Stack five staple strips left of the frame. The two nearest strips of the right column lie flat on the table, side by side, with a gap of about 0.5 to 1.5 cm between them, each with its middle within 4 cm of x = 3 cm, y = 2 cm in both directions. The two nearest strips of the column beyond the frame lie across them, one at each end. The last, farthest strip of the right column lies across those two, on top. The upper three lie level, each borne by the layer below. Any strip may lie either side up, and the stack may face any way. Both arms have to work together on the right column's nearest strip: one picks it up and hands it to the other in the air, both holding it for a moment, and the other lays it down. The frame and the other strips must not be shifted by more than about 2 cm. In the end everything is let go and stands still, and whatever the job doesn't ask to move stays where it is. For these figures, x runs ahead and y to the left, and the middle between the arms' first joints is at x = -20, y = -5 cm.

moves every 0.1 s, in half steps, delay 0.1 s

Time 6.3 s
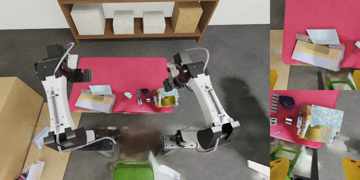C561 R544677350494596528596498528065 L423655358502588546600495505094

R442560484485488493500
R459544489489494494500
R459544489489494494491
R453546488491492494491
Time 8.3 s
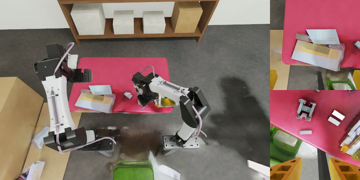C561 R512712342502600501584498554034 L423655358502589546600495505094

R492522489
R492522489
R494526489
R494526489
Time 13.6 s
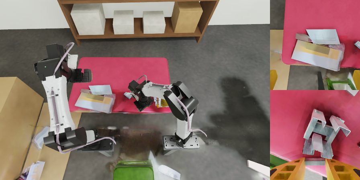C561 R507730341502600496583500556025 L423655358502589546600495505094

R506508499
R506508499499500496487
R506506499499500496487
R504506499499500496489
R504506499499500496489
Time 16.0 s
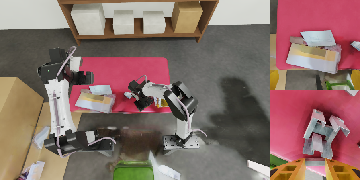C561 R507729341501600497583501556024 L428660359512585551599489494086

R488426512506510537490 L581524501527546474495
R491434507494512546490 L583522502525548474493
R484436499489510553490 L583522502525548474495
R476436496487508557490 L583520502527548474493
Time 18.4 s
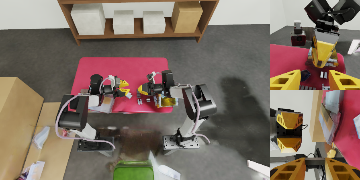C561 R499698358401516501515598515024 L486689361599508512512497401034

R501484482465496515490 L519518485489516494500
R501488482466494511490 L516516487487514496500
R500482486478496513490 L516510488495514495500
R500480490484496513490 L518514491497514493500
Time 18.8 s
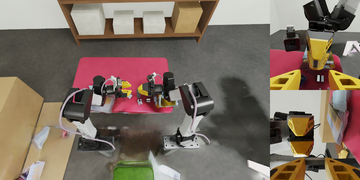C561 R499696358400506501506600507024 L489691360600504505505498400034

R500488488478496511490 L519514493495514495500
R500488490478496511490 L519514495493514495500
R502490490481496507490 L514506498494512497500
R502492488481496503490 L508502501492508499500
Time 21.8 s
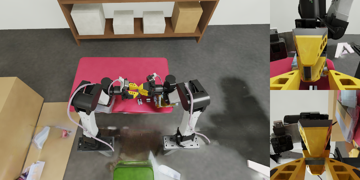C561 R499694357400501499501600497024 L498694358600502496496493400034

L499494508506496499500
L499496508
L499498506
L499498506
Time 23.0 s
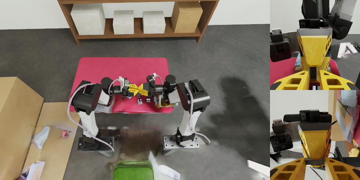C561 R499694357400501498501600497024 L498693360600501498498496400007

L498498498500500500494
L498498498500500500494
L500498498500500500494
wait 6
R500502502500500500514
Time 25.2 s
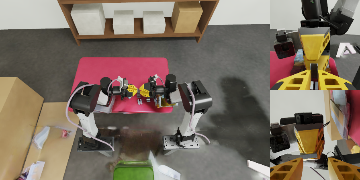C561 R504701356401514499513594468031 L494695359600507503504481402007

R514470498558484465500 L475500490494478523494
R506472513575482464500 L483502495498474526494
R508490513566484458500 L484510501495472530494
R508502511548486455500 L483514503491470531494
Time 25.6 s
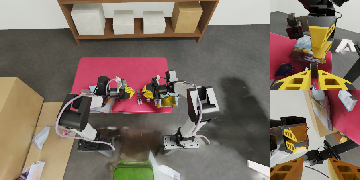C561 R507699354406533496533593482031 L491695357597521512518471406007

R508504511536488451500 L485516506489470533494
R507506509529488450500 L485514508487468532494
R507504505523490449500 L484512510485468532494
R509504506521492449500 L484506513485468530494
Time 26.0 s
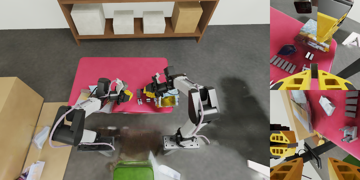C561 R509702354418557495557581492031 L489700354589540521536464414007

R511504506517494448500 L483500519483466530494
R511504506515496448500 L484494522483466530494
R513506506512496449500 L484492522483464530494
R513506504510498449500 L482494521481464529494
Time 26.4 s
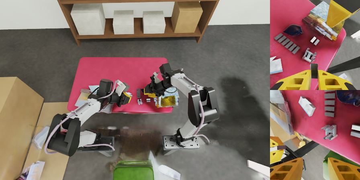C561 R511705354440580495580560498031 L487703352575561525557460428007

R513506506509498447500 L482494521481464529494
R513508506509500447500 L482494521481464529494
R515514509507502446500 L483492519481464527494
R517524505505504446500 L483492519481462527494
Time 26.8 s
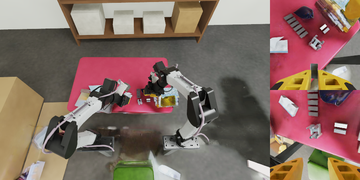C561 R513706353460592497592540502031 L484705351562575525571461441007

R517530505503504444500 L483496517479462529494
R517530505503504444500 L483500517477462529494
R513542508505504448500 L483504517477462529494
R511554508506506452500 L485504516477462529494
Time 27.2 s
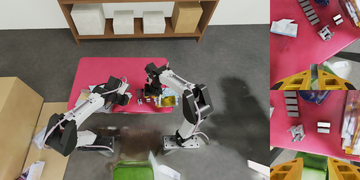C561 R515712353486599497599514504031 L481706349544587521585467459007

R503564505505506468500 L485504516479462529494
R497566504505504481500 L486504514479462529494
R497564495502504490500 L486506514479462529494
R499564484493504491500 L488510514479462529494
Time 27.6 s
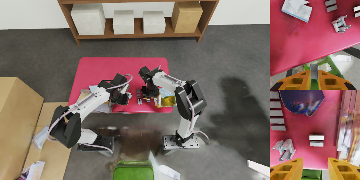C561 R515722355498600501600502503031 L478709348524596511596478481007

R497552481493502493500 L488516512479462531494
R495540481495502493500 L488522512479462531494
R497528481495502495500 L491538515482468525494
R499520482495502495500 L495552515487472520494
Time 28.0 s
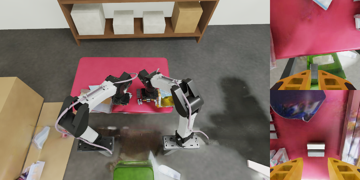C561 R514726355499600501600501502031 L476713347509600501600491496007

R499518484495502495500 L498538514494482513494
R499518484495500495500 L502536514499488508494
R499518484495500495500 L504538515501494504494
R499518484495500495500 L501548508499496506494
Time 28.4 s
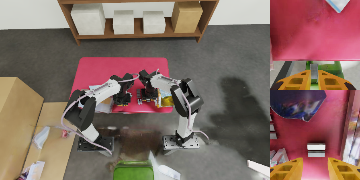C561 R514726355499600500600501502031 L476718349507600500600493503007

R500514486 L494546499495496507494
R499508492 L493542495495498507494
L494536499497498506494
L494536497497498508494
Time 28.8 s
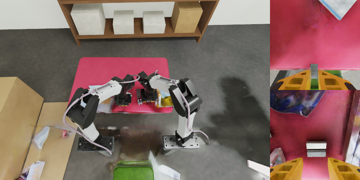C561 R514728353501600498600499502031 L477723350506600500600494504007

L492536497495498507494
L492534497495498507494
L492534497495498507494
L494534499497498506494
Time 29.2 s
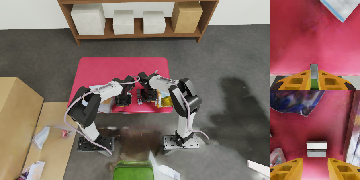C561 R514728353501600498600499502031 L477726350506600500600494504007

L492528497497498506494
L493524495495498507494
L492520497495498507494
L492518497497498506494
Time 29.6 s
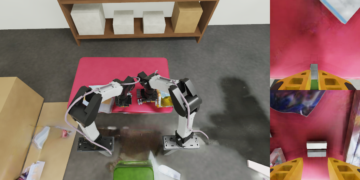C561 R514728353501600498600499502031 L477727350506600499600494504007

L494516497497498506494
L494514499497498506494
L494514499497498506494
L496508499
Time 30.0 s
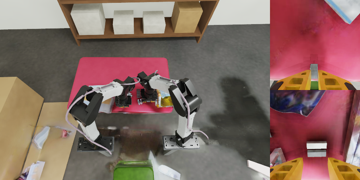C561 R514728353501600498600499502031 L476729349504600498600496505007

hold
hold
hold
R506500503500502500500
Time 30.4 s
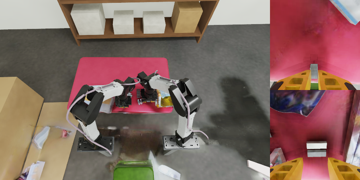C561 R514728353501600498600499502031 L476729349503600498600497505007

R509500506
R509498508
R507498507
R505498505
R505498505
R505498505
R505498505
R505498505
R503498505
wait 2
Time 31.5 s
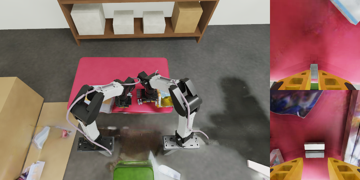C561 R515728353501600498600499502031 L476729349503600498600497505007

hold
R500506500 L500504498
R500512500498500500500 L498508498498500502494
R503520496494500497500 L498508498496500501514
R503526492493500495500 L498506498498500502511
R503524494494500497500 L500502500500500500507
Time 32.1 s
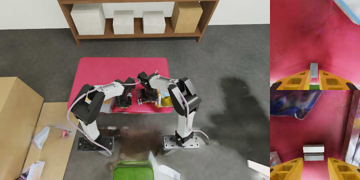C561 R515730353502600496600498502031 L475731349502600497600498505019

R503518494494500497500 L500498500
R503522492494500497500
R503524492493500495500
R503526492493500495500 L503486505505500497500
R503526492493500495500 L505474509509500493500
R504526490493502495480 L508456513514500490500
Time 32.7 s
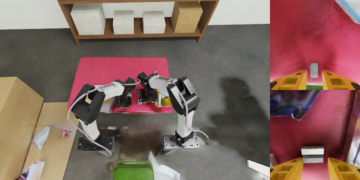C561 R515730353502600495600498502027 L476730349503600498600497505018

R504528490493502495480 L511440518521500485500
R510524491495502493489 L501420516516500488500
R509522493495500493489 L490410513509498493500
R509520493495500493489 L492424513507498495500
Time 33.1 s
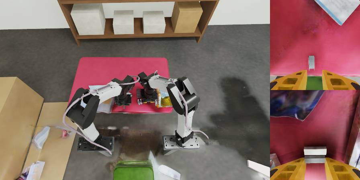C561 R514730353501600495600499502023 L475722349505600501600495505018

R504496501504502499490 L467422527509502493500
R498472510512502504490 L434418521507504495500
R496460512515502507490 L417420521507506495500
R493448515519502509490 L425428524509512493500
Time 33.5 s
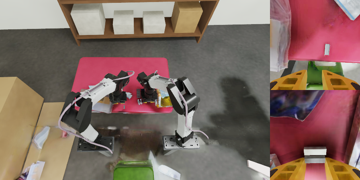C561 R515730353501600496600499502023 L465712350504600500600496508018

R491442515518502511490 L436440520507514495500
R492444509513490508490 L434444517505514495500
R495444505509478506490 L432442517505514495500
R495442505508470503490 L432442517507514495500
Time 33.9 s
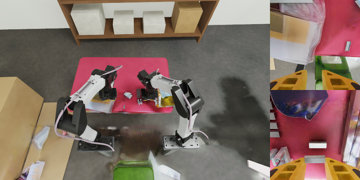C561 R515724353499600500600501507023 L451705352504600498600496506018

R476434508509464506490 L434442517509516495500
R458428507511462508490 L431442515509516497500
R449430502511460508490 L431444515509514497500
R436444493511458508490 L429444515507514497500
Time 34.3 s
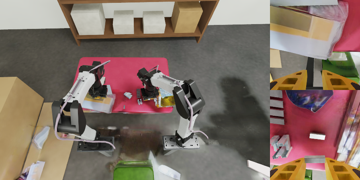C561 R514719353500600499598500521023 L440700353504600497600496504018

R427456488511456508490 L427444514506514499500
R431466487507460505490 L433450513506514499500
R426474482506458503490 L435458512504514501500
R418482480504454503490 L438464510502514500500
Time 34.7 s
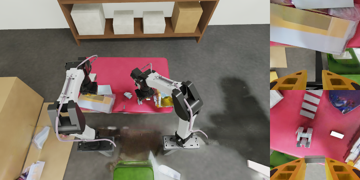C561 R505714351498600502591501541023 L429693353504600497600496502018

R411490473502448500490 L458472511502512500500
R410490471502446500490 L476480510504510501500
R409492473502444500490 L491486507504508499500
R411494473502444500490 L493488505
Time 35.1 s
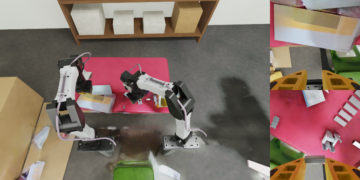C561 R491715347499600501575500567023 L424691354504600497600496498018

R426510480502444500490 L495488505
R442526482500444500490 L495488505
R465534490500444500490 L495490503
R470534497502442502490 L498494502
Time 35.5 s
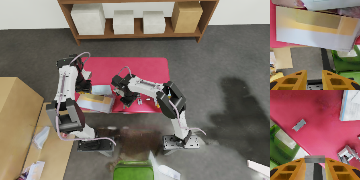C561 R486719345501600499557500582023 L423690355504600498600496497018

R478528496502442502490
R485530491500446500490
R490530486498454498490
R494530485497456495490
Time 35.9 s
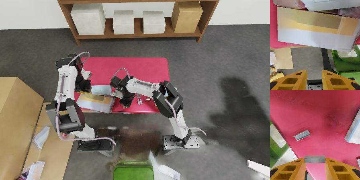C561 R484723347499600500534500594023 L423690355504600498600496496018

R495528483497458495490
R492526485496458497490
R492524485498454498490
R492524485497448495490
